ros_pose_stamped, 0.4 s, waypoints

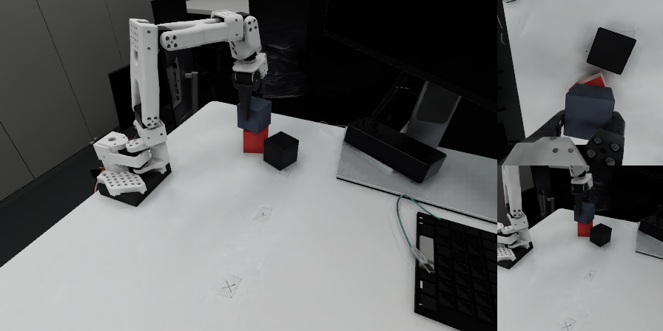R 132 198 90, 11 16 -98, -10 -98 -17, 50. Camera 326 -288 353, -31 72 -62, 92 39 -1
pose: {position: {x: 0.1322, y: 0.1984, z: 0.0901}, orientation: {x: -0.994, y: 0.052, z: -0.050, w: 0.085}}
gripper: {position: 0.0504}

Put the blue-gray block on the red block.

pose: {position: {x: 0.1317, y: 0.1977, z: 0.0879}, orientation: {x: -0.994, y: 0.052, z: -0.050, w: 0.085}}
gripper: {position: 0.0437}
